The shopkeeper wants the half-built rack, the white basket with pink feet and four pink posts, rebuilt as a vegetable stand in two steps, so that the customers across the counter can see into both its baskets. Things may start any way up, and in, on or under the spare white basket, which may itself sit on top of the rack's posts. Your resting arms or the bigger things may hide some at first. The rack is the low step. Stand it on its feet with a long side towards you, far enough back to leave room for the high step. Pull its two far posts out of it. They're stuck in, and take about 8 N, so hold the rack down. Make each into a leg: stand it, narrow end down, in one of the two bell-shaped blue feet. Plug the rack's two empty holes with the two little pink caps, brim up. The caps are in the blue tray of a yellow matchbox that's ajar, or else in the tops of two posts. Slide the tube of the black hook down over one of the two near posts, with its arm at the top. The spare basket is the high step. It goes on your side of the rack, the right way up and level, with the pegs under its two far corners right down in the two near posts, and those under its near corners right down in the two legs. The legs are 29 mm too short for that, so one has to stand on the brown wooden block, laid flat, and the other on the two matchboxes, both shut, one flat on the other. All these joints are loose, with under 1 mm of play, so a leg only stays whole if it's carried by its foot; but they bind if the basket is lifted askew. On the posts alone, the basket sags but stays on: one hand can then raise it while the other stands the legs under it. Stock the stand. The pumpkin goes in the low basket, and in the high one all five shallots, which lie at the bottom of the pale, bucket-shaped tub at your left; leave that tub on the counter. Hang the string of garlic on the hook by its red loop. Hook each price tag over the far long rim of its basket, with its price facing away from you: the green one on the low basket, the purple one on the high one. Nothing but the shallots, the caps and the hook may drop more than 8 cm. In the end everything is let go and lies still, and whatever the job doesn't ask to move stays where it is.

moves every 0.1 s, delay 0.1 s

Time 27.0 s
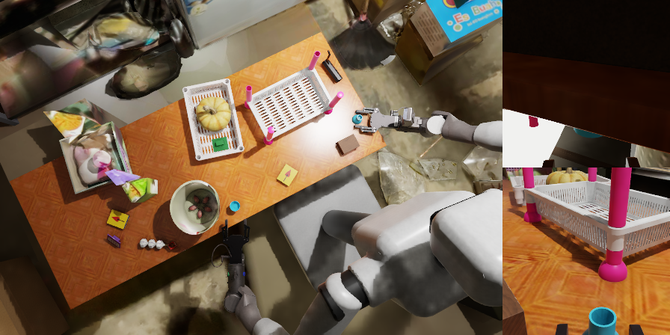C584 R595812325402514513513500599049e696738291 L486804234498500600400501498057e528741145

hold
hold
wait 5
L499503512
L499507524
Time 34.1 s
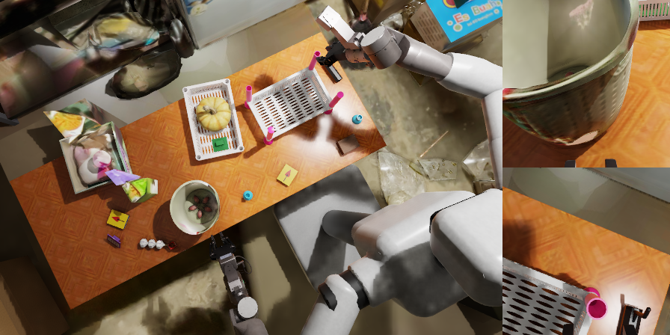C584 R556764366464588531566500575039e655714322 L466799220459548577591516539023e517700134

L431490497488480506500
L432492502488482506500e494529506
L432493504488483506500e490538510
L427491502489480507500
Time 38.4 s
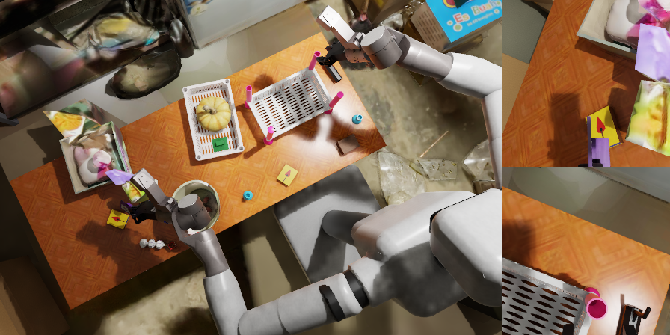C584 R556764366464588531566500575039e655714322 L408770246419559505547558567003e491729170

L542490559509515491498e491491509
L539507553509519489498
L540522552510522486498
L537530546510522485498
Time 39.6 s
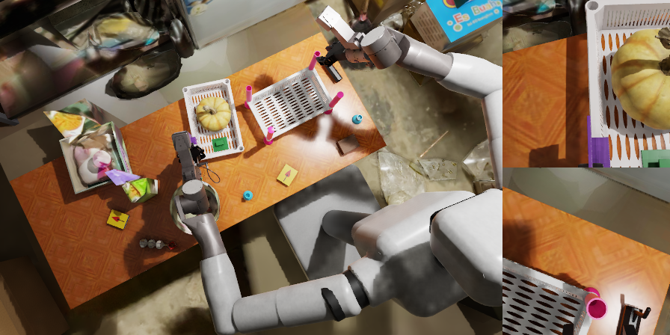C584 R556764366464588531566500575039e655714322 L448791298485571569598500521003e488728179

hold
hold
L495507507
L491514515
L497514513
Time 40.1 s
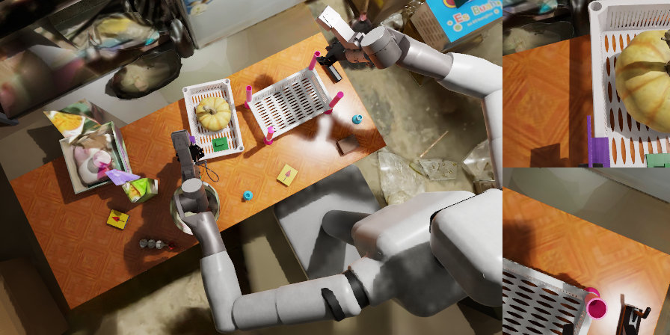C584 R556764366464588531566500575039e655714322 L447793300485571568598501521003e488729180

L503510506
L503510501
L501512499
L500513499
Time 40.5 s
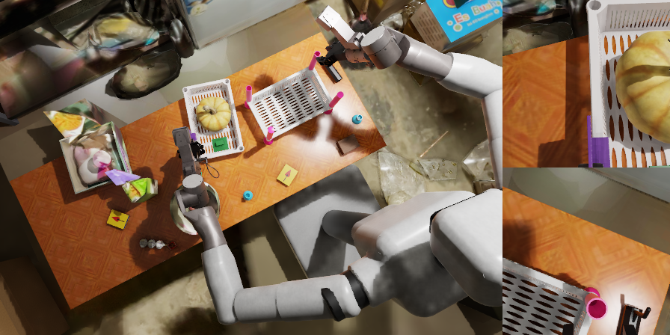C584 R556764366464588531566500575039e655714322 L447797303485571569598501521003e489733184

L500512500
L500508499499500499514
L500502499500500499510
L500500500500500500507
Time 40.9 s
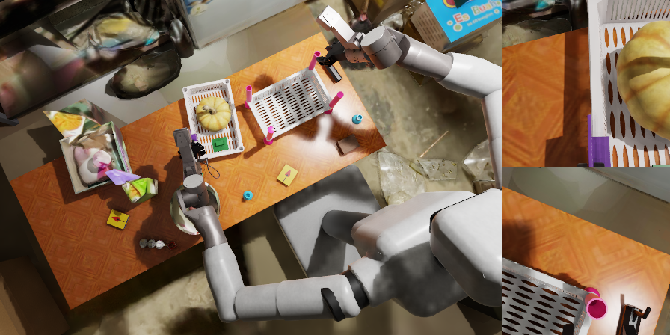C584 R556764366464588531566500575039e655714322 L447801302485571568598500521008e489734185

hold
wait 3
L500490499
L500480498
L492471481501493501500
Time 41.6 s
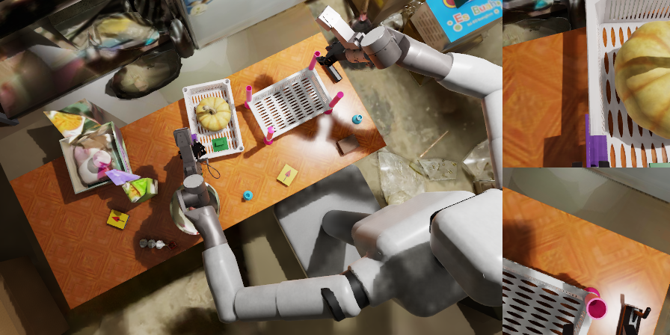C584 R556764366464588531566500575039e655714322 L448799302485572568598500521012e489732183

L485469464501486501500
L481475449501480502500
L479479443501477502500
L480483440501477502540e513483459
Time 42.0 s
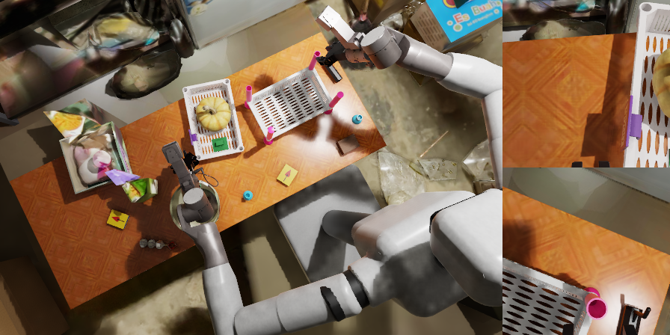C584 R556764366464588531566500575039e655714322 L441787287468569564590500544012e490726171

L479482440501477502540e519493463
L480483439502476501540
L479482440501476502526
L477485441502476501514
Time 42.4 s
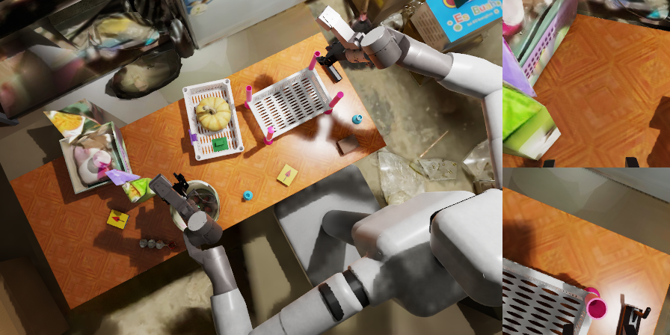C584 R556764366464588531566500575039e655714322 L431779263445567550569502573061e497723157

L475487443503476501505
L466499447502479501500
L460510454502483501500
L454527464501488501500
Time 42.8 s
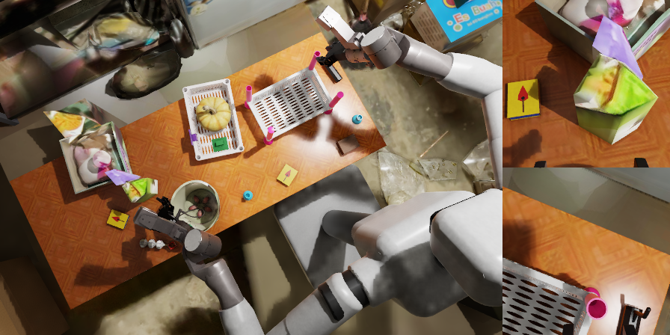C584 R556764366464588531566500575039e655714322 L419776241431565532543501590070e505729152

L453537475501493500500
L454545482500496499500
L454546487
L464538491
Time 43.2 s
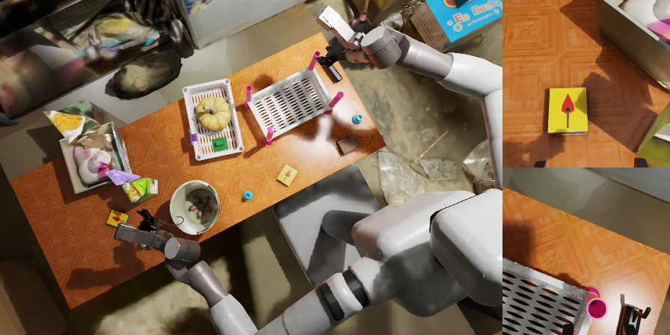C584 R556764366464588531566500575039e655714322 L401792232428564528535499594070e501730156

L472527493e492511522
L484513497
L495505498
hold
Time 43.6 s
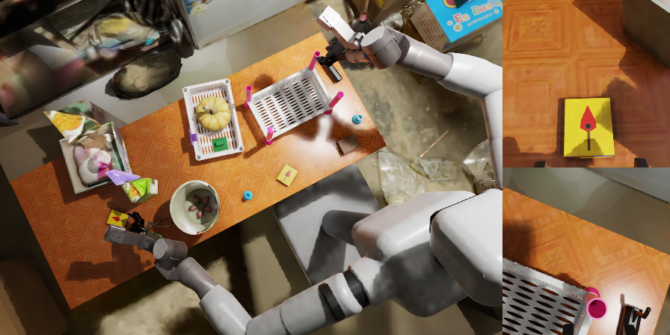C584 R556764366464588531566500575039e655714322 L391801230428564526534500594070e498733163

hold
hold
L494506502
L488512504
L482519507
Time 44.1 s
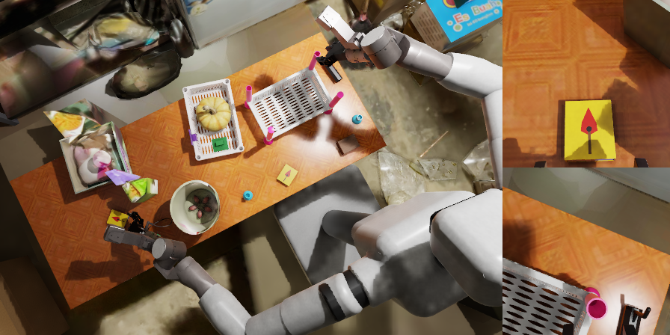C584 R556764366464588531566500575039e655714322 L390802230428564527534500594070e497734166

L477522508
L478521508
L481517508
L487511506
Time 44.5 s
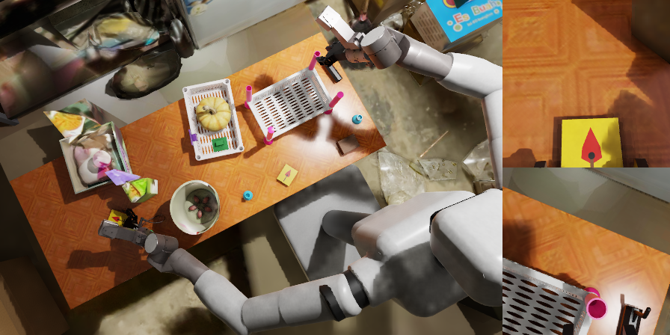C584 R556764366464588531566500575039e655714322 L382811233428564527535500594070e494738177

L491507504
L495503502500500500460
L498502501500500500460
L500500501500500500460
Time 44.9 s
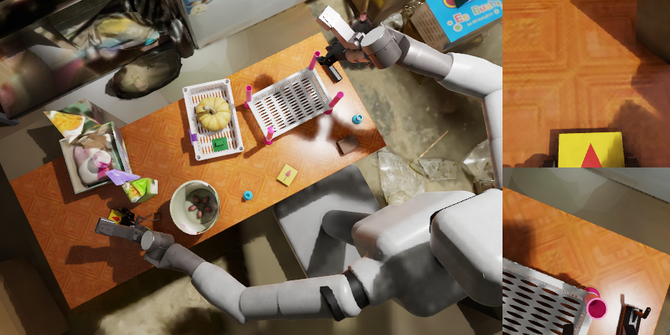C584 R556764366464588531566500575039e655714322 L379814234428564527534500594054e493739183

L500500500500500500460
L501500500500500500460
L500500500500500500460
hold
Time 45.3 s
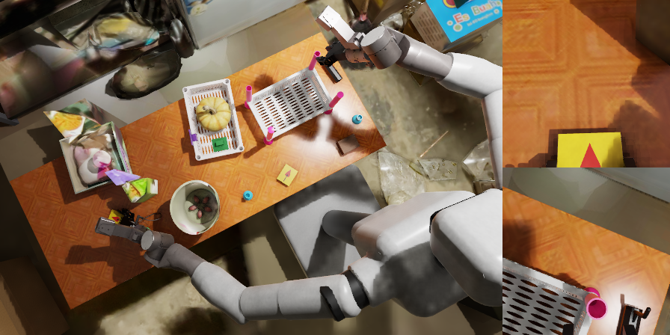C584 R556764366464588531566500575039e655714322 L379814234428564527534500594052e493739183

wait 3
L505483501500501501490
L510465501501502503490
L524450502503507508490
L540447502504511511490
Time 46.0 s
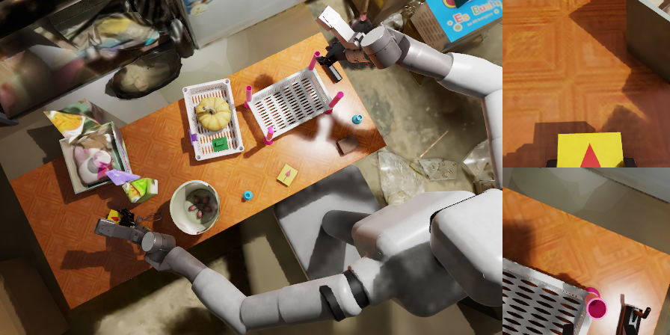C584 R556764366464588531566500575039e655714322 L382804235427561529536499593052e494736174

L550450502503513512490
L551451502503513512490e528476447
L554455505502514510490e533485456
L555457508502515509490
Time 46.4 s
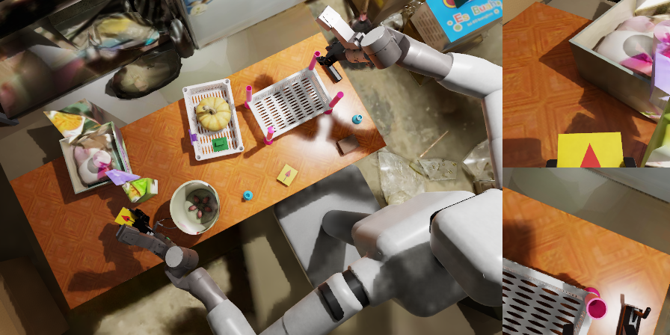C584 R556764366464588531566500575039e655714322 L400783236424546545552501585052e503726152

L558464517500518507490
L560472522498519505490
L561483529495521503490
L561491534493522501490
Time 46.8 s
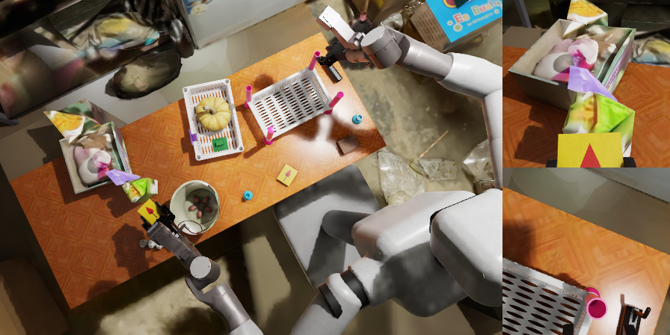C584 R556764366464588531566500575039e655714322 L424770244435540564572508569052e513720140

L561496536491522499490
L561497538491523499490
L563500537492523500490
L563504534492523499490e487492506
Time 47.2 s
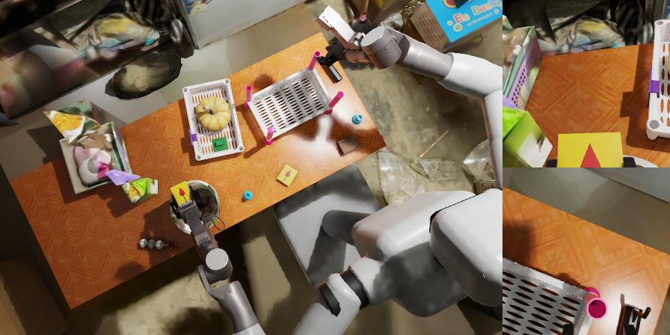C584 R556764366464588531566500575039e655714322 L449769259458550576590514541052e511713139

L566511528493523498490e488494507
L566514523494522498490
L567522516495522497490
L567527511496522496490
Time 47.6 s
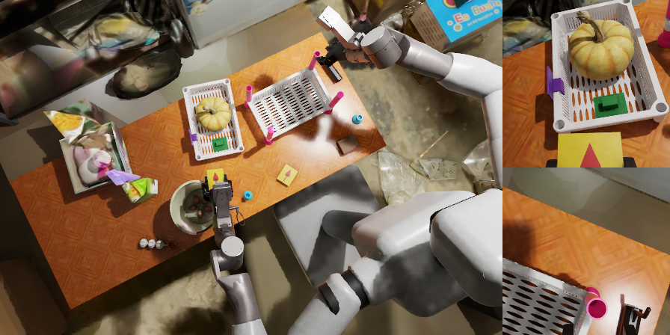C584 R556764366464588531566500575039e655714322 L475774269484558580599515509052e506710142

L566532506496520495490
L566533504496520495490e478495520
L566534503496520496490e471492529
L564532504496520496490
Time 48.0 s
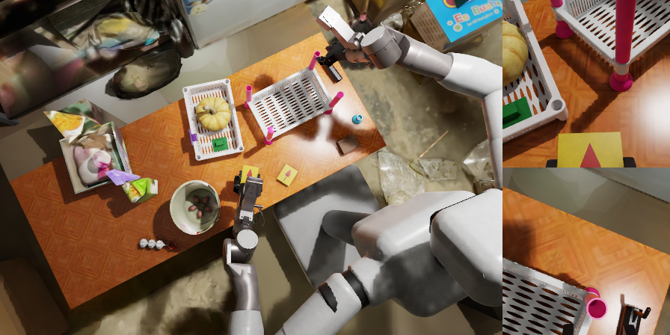C584 R556764366464588531566500575039e655714322 L502786272511562578597508479052e496705152

L564532504496521496490
L563534502496521497490
L554542497495519498490e472485607
L546545494495515498490e491515572
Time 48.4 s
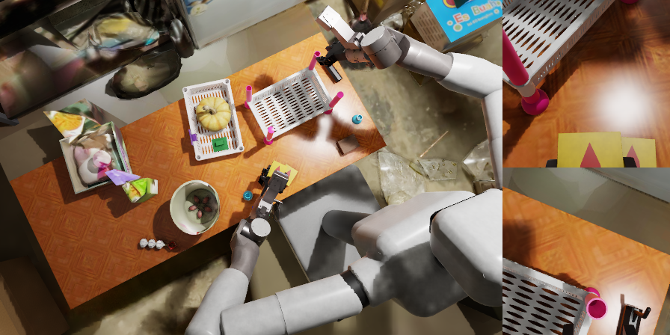C584 R556764366464588531566500575039e655714322 L525798276534563570589503454052e479693183

L521533497497506499490
L509521499
L501510500500500500514
L500503500500500500513
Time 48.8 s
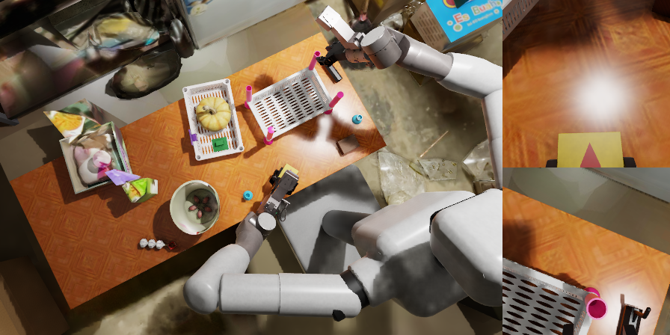C584 R556764366464588531566500575039e655714322 L534809274541565564584500446052e477697201

L500500500500500500511
hold
hold
hold
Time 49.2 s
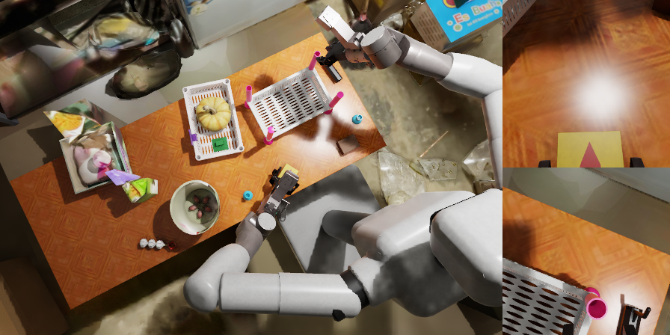C584 R556764366464588531566500575039e655714322 L534810274541565564584500446063e477698200

L496492494
L492485488
L491474475504495498500
L492465465508491496500
L503455474515483493500
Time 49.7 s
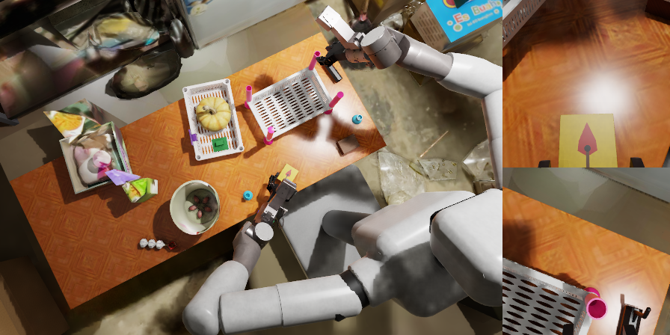C584 R556764366464588531566500575039e655714322 L530803266540563567585502447063e480696185

L512443496523476490500
L510453525518482492460e499503502
L511469550510491495460e504537504
L512474567507499500460e521567499
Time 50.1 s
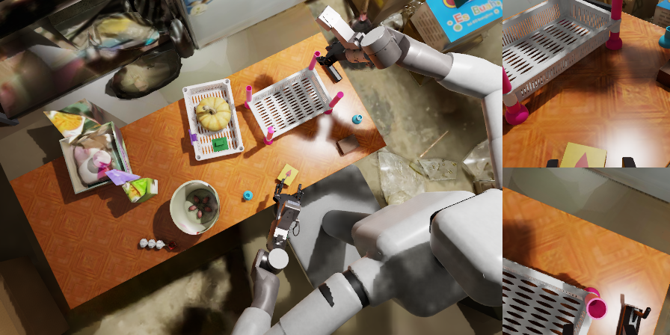C584 R556764366464588531566500575039e655714322 L534786267527542587595501470041e495707153

L512470577509498499469e534586502
L512467580510498498481
L510471575509499498500
L507478558507499499500
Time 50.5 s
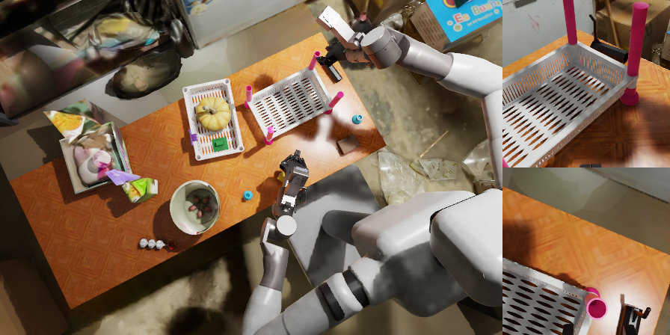C584 R556764366464588531566500575039e655714322 L539778295526534590596503472000e504734158

L505485543504499499500
L504490535502499499500
L503490535502499500500e514526530
L499496549498496500500e519532547
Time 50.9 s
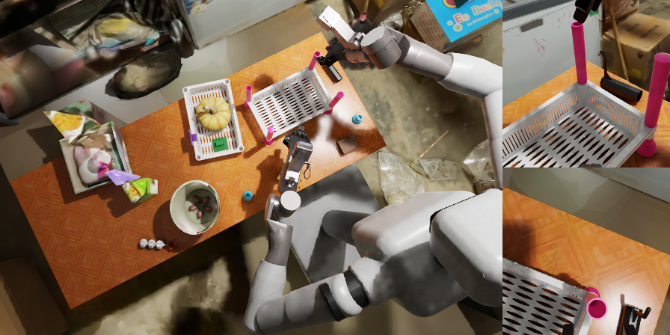C584 R556764366464588531566500575039e655714322 L541772312525530592596504473000e509750173

L495502563494493499500
L487510566489490500500
L480520563483488501500
L475528557479487501500
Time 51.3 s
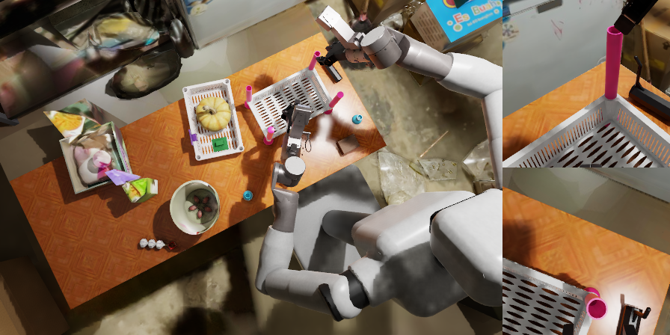C584 R556764366464588531566500575039e655714322 L536778335514543589599501485000e516760197

L472532553477486500500
L477527541481488500500
L483518532486491500500
L490509517493496500500
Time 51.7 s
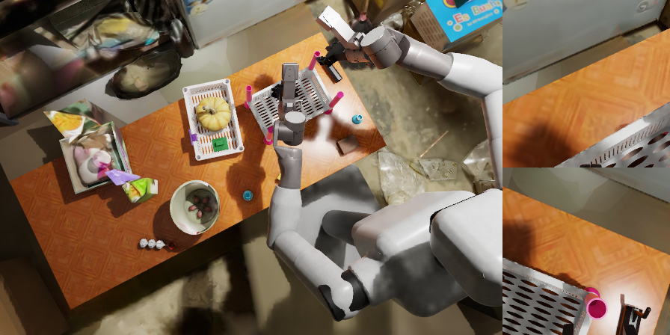C584 R556764366464588531566500575039e655714322 L527790353499568573600500502000e524758225

L496501506
hold
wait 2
R497510503500497500500
R493521506500494500500
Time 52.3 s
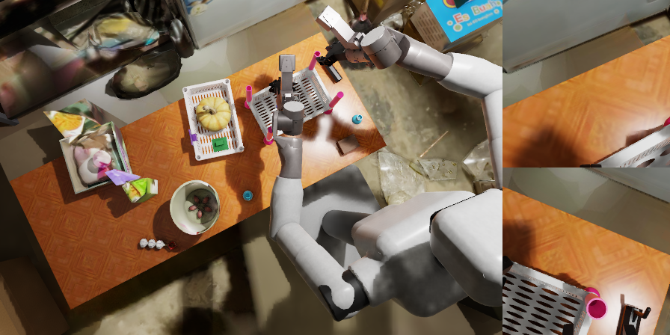C584 R556764366464588531565500576039e655714322 L525791356497571571600500504000e525756231

R495526505499496499500
R496522504e494492502
R495517504e494488503 L500512500
R497512507 L500524500e493499497
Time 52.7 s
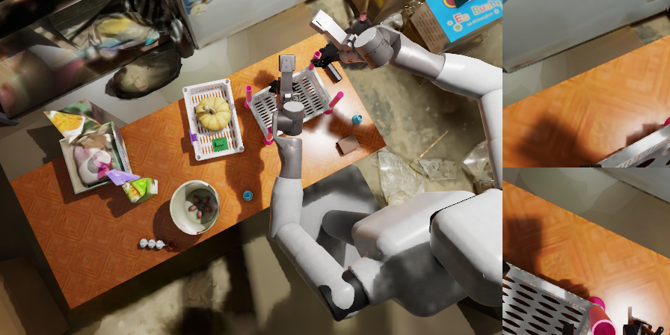C584 R553773368462588528561501579039e653714322 L525792357497570571600500504000e525756230

R498506504500500499461 L500524498e492498497
R499502501500500500461 L498513499
R500500500500500500475 L499503501
R500500500500500500481e501492502 L500503499
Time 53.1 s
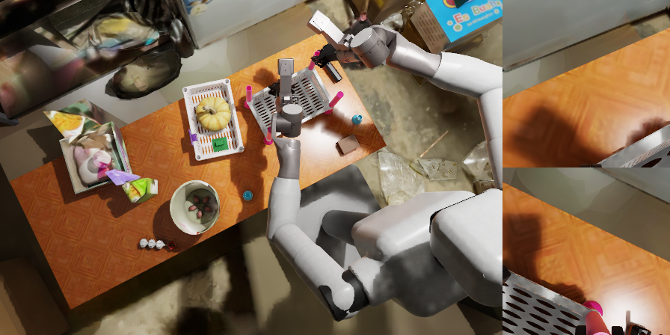C584 R552775369463588529561500579020e651712322 L525798357497570571600499504000e523756230

R500500500500500500481e501492502 L500503499
R501500500500499500481 L500503499
L500503499
L500503498
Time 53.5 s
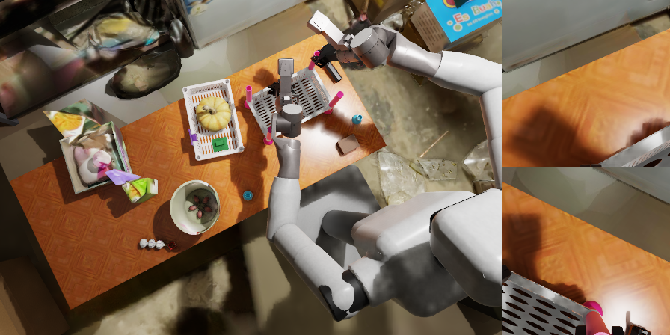C584 R552775369463588529561500579020e651710322 L525798357497570571600499504000e523756230

L500503498
L500503498
L500503498
L500503498
L500503499
L500502499
L500502499
R500497500 L500504499
R500495500 L500506499
R499492501 L500506498
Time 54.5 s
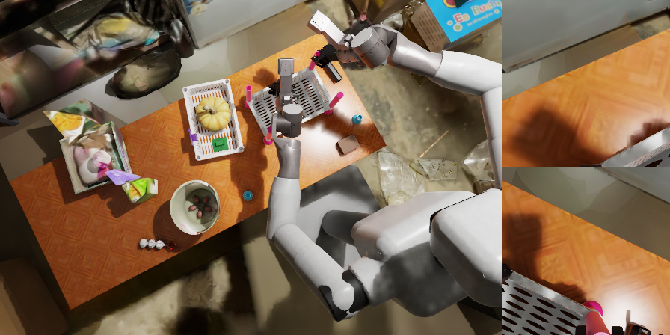C584 R553775369463588528561500579019e651710323 L525798357497570571600500504000e523756230

R499490501 L500506497
R498484502e501484503 L499506497
R498480502e501481503 L499506497
R499480502 L499500497
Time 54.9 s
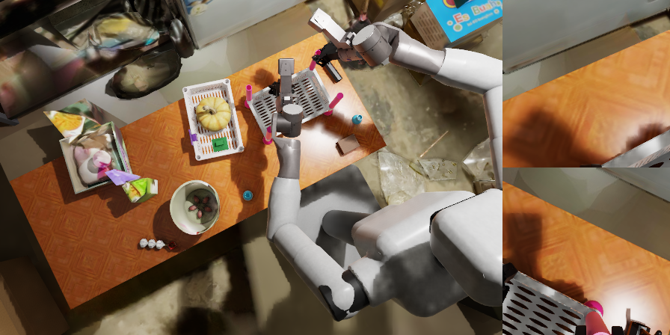C584 R552771369463588528561501579019e652707323 L525798357497570572600500504000e523756230

R500481502 L499494497e493497500
R500489501 L499495498e493497500
R499495501 L499495501
L501495503
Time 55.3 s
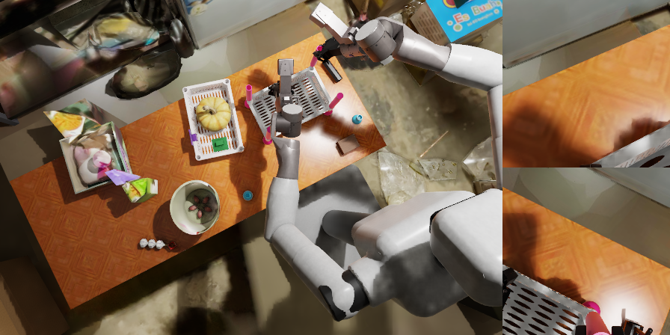C584 R552765369463588529561500579019e652704324 L525798356497571570600500504000e522755230

L501495503
L500495503
L501496502
L501496502
L501496502
L501496502
L501496502
L501496502
L500497502
L500498502
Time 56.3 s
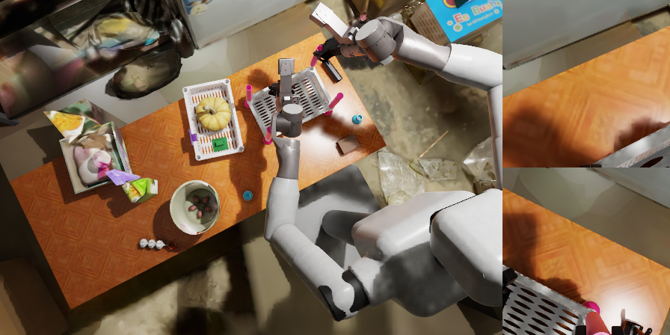C584 R552765369463588529561500579019e652704324 L525798356497571570600500504000e522755230

L500498501
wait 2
R514497488500493500490 L500488497
R528493476500485500490 L501477494
R543498470501480500490 L497459492501499500538
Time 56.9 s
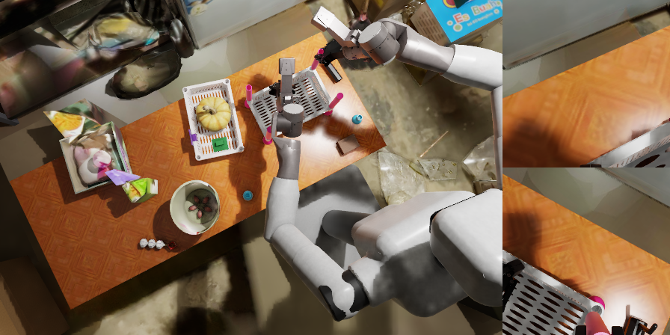C584 R555765365460588525554501584019e657703323 L526795355497571570600500504000e521755230

R548503466501477500490 L495447490501499500538
R551510462500476499490e556483485 L490433492501500500529
R550511463500477499490e551481482 L486426493501500500509e456467510
R550512464501477499490 L469427488496502502500
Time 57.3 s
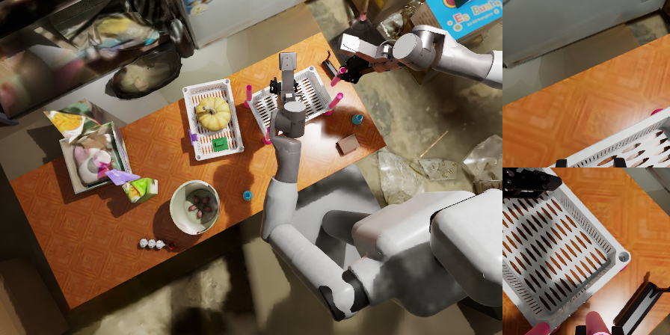C584 R572767350453588510522501598019e679699319 L525774351499572569600498504037e516750230

R549512464501477499490 L460434480489504503500e420411506
R549513463500477499490 L439460469481505504500e419388493
R548513463500477500490 L422485459475505504500e430373485
R539511471500482500490 L422506468484500506500e459416479
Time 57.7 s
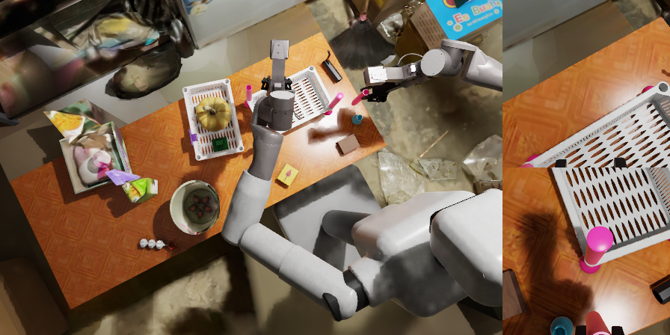C584 R591772334453588494486499599019e695695310 L516759342506583556600496495038e493726232

R529508479499487499490 L444520479493498505500e482466480
R515504490500494500490 L477517489498499502500
R505501498 L496506496
hold
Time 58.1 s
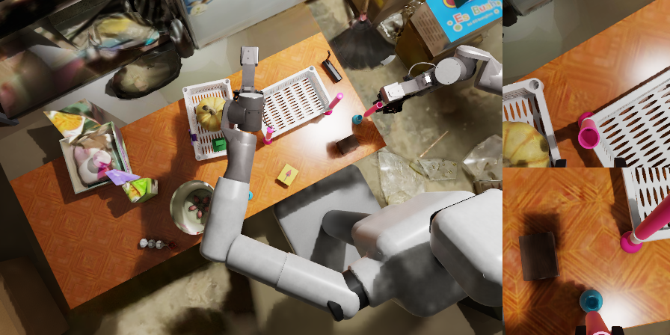C584 R601775326455588486470500595019e703696304 L498764335502588547600500496038e484707226

hold
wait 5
R503506501495500514490
R506511502491500528490
R514520504492503516490
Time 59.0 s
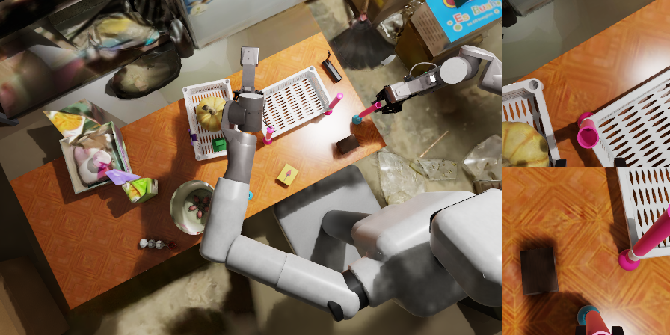C584 R600774326441579482468498595019e705697302 L498764335502588547600500496038e484708226

R510519502497502502490
R501508499
R502504500
R503502500
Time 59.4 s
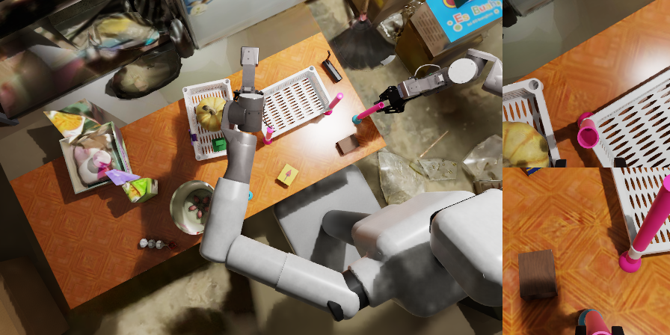C584 R603780327435573480470499595019e708698299 L498764335502588547600500496038e484708226

R504502500
R498502498501500494490
R491501497503500489490
R482496495504499488490
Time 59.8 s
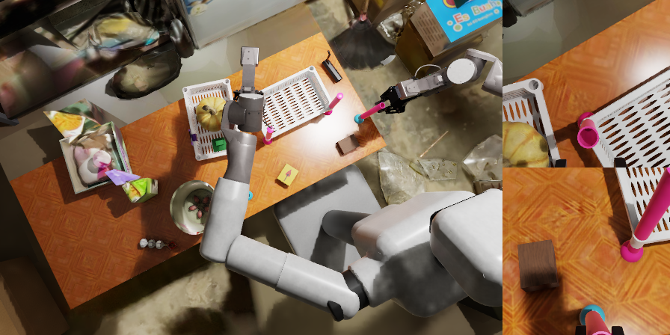C584 R604781327440578481471501596019e707698300 L498764335502588547600500496038e484708226

R483496495504499487490
R487498495504498492490
R490500497503498497490
R495504498501500497490
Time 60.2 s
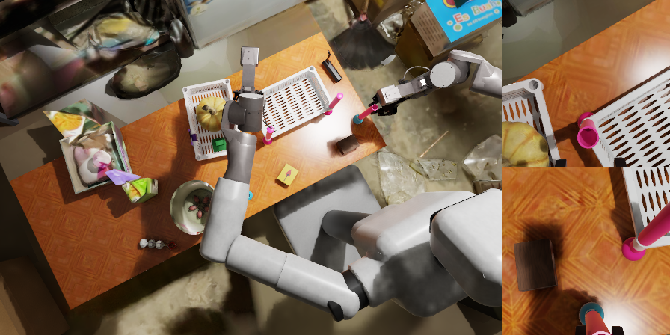C584 R598781326452586485471500596019e701697305 L498764335502588547600500496038e484708226

R495505498501500496490
R497503498
R498501498
hold
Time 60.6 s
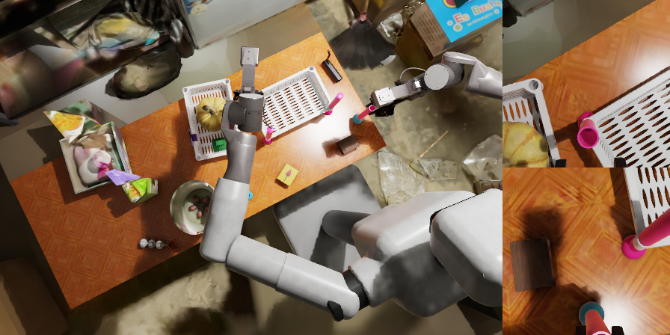C584 R597782325455588487471499596020e699697307 L498764335502588547600500496038e484708226

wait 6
R500500499499500500514
R500500499499500500513
R500500500500500500511
hold
